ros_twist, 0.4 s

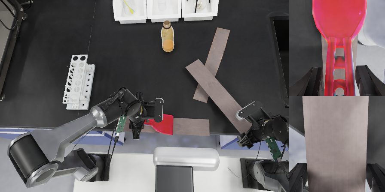R 131 -267 62, 15 11 -98, 57 -82 -1, 64. L 166 113 82, 2 -5 -100, -100 3 -2, 35. Camera -20 -9 834, 34 14 -93, 4 -99 -14

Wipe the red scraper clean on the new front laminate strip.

right_twist: {linear: {x: 0.000, y: 0.000, z: 0.000}, angular: {x: 0.00, y: 0.00, z: 0.00}}
right_gripper: {position: 0.024}
left_twist: {linear: {x: 0.005, y: 0.087, z: -0.002}, angular: {x: 0.05, y: -0.02, z: 0.00}}
left_gripper: {position: 0.000}
